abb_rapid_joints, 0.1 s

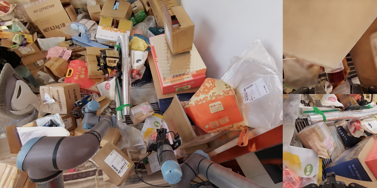R joints 113 -96 149 -191 -114 131, 392 -112 285, 78 -12 -61, 52 -42 74, 0. L joints 77 -45 95 -149 -48 -11, 734 452 81, 27 62 -74, -13 79 61, 38. Camera 138 41 1095, 56 -11 -82, -23 -97 -2
T_ROB_R: MoveAbsJ [113.2,-95.8,149.1,-191.2,-114.5,131.0], vmax, fine, tool0;
T_ROB_R: g_MoveTo 0.4;
T_ROB_L: MoveAbsJ [76.9,-44.9,95.2,-148.8,-48.4,-11.4], vmax, fine, tool0;
T_ROB_L: g_MoveTo 38.2;

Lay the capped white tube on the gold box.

T_ROB_R: g_MoveTo 0.1;
T_ROB_L: MoveAbsJ [77.1,-44.5,95.0,-149.2,-48.4,-11.2], vmax, fine, tool0;
